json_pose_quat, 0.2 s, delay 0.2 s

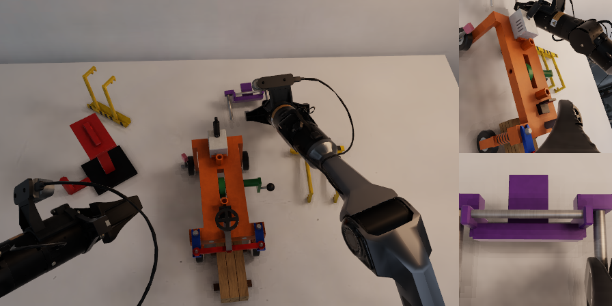R 638 -90 38, 76 11 -64, 14 -99 0, 8. L 276 171 264, 62 -68 -39, -24 -64 73, 47. Camera 15 26 813, 54 -2 -84, -3 -100 0
{"right": {"position": [0.638, -0.090, 0.038], "rotation": [0.031, -0.904, -0.062, -0.421], "gripper": 0.008}, "left": {"position": [0.276, 0.171, 0.264], "rotation": [0.424, 0.833, 0.037, 0.355], "gripper": 0.047}}

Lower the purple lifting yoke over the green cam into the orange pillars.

{"right": {"position": [0.605, -0.091, 0.132], "rotation": [0.087, -0.893, -0.143, -0.418], "gripper": 0.000}, "left": {"position": [0.263, 0.131, 0.336], "rotation": [0.393, 0.861, 0.042, 0.320], "gripper": 0.038}}
